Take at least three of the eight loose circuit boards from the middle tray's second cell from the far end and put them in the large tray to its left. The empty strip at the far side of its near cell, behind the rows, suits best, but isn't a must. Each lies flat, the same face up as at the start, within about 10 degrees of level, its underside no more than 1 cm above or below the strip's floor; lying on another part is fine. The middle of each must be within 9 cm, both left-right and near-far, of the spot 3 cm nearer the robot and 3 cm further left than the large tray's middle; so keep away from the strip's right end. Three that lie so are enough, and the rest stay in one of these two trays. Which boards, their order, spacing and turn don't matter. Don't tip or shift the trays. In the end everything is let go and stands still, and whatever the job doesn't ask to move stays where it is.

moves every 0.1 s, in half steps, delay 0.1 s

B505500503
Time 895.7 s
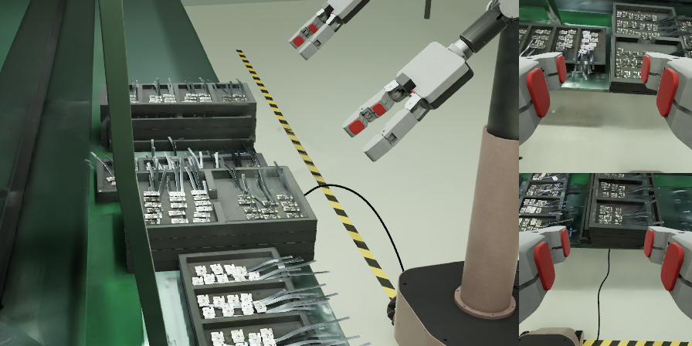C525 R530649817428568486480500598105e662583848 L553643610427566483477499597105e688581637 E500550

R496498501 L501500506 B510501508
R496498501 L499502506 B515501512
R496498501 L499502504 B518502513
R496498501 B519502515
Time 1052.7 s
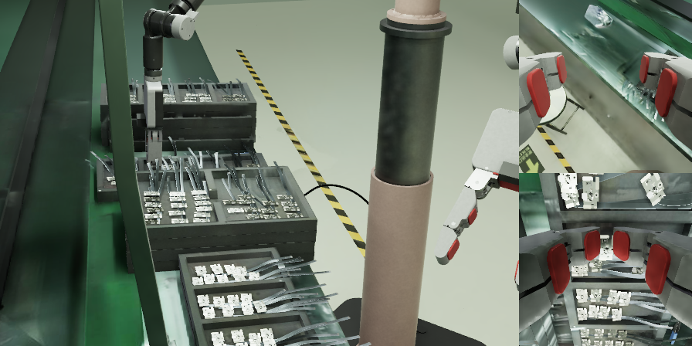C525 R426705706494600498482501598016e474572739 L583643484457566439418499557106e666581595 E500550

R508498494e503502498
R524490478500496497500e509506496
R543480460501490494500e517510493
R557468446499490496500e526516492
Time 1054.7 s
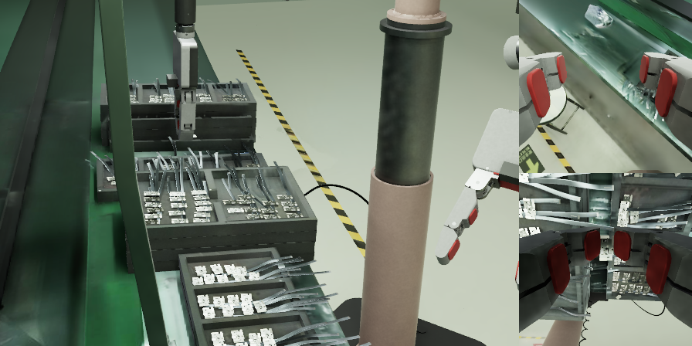C525 R451672687495600499478500598016e494581733 L584643484457566439418499557106e666581595 E500550

hold
hold
hold
hold
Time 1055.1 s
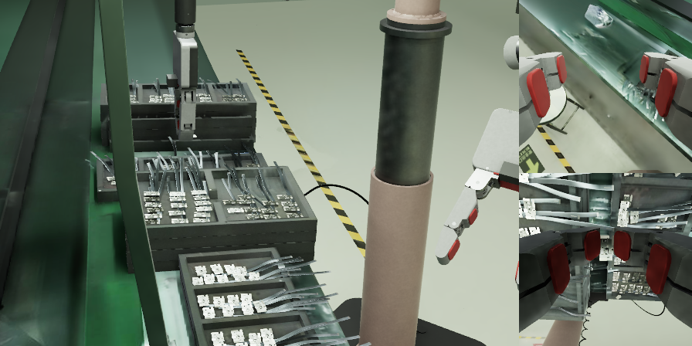C525 R451672687495600499478500598016e494581733 L584643484457566439418499557106e666581595 E500550

hold
hold
hold
hold
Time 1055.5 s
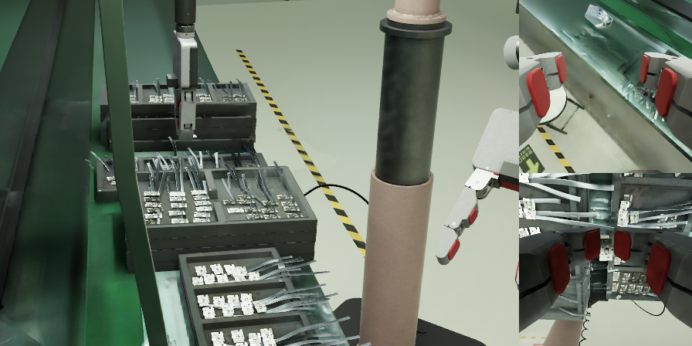C525 R451672687495600499478500598016e494581733 L584643484457566439418499557106e666581595 E500550

hold
hold
hold
hold
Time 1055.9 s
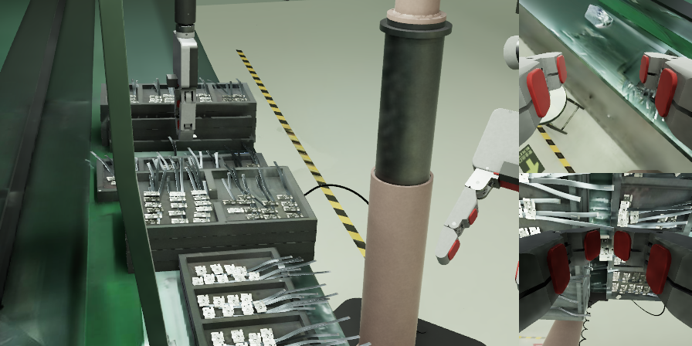C525 R451672687495600499478500598016e494581733 L584643484457566439418499557106e666581595 E500550

hold
hold
hold
hold
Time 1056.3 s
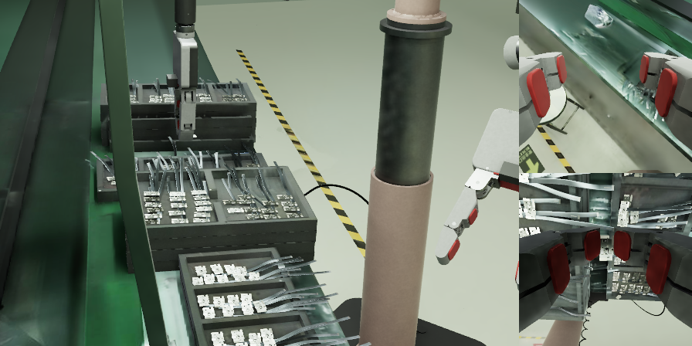C525 R451672687495600499478500598016e494581733 L584643484457566439418499557106e666581595 E500550

hold
hold
hold
hold
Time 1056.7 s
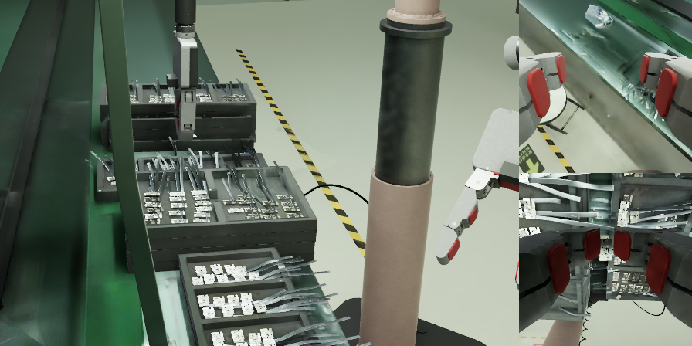C525 R451672687495600499478500598016e494581733 L584643484457566439418499557106e666581595 E500550

hold
hold
hold
hold
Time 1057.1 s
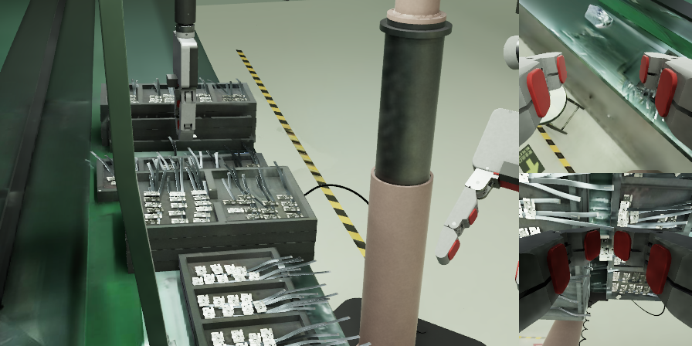C525 R451672687495600499478500598016e494581733 L584643484457566439418499557106e666581595 E500550

hold
hold
hold
hold
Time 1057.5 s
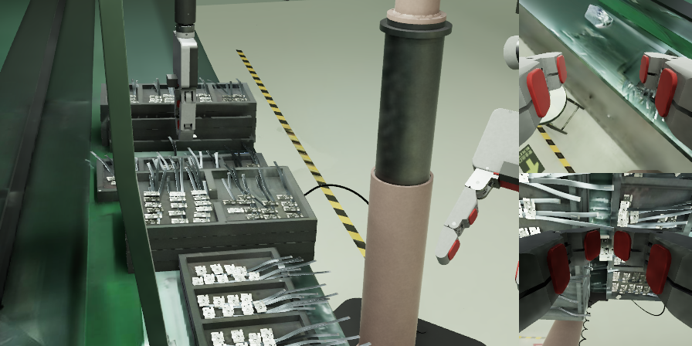C525 R451672687495600499478500598016e494581733 L584643484457566439418499557106e666581595 E500550

hold
hold
hold
hold
